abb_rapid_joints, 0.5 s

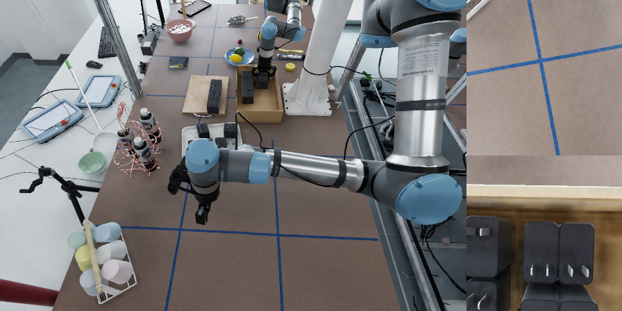R joints 14 -61 110 -96 99 168, 247 -92 59, 1 1 -100, -100 -2 -1, 65. L joints -91 -86 -101 -86 -138 9, 468 798 255, 4 -3 -100, -20 -98 2, 88. Camera 373 1117 1008, 2 -57 -82, -100 -4 0
T_ROB_R: MoveAbsJ [13.6,-60.7,110.3,-95.8,98.7,168.0], vmax, fine, tool0;
T_ROB_R: g_MoveTo 64.8;
T_ROB_L: MoveAbsJ [-91.3,-86.3,-101.3,-86.3,-138.0,9.5], vmax, fine, tool0;
T_ROB_L: g_MoveTo 87.5;

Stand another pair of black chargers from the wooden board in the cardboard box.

T_ROB_R: MoveAbsJ [13.3,-61.0,108.2,-93.8,98.4,168.2], vmax, fine, tool0;
T_ROB_R: g_MoveTo 80.0;
T_ROB_L: g_MoveTo 87.6;
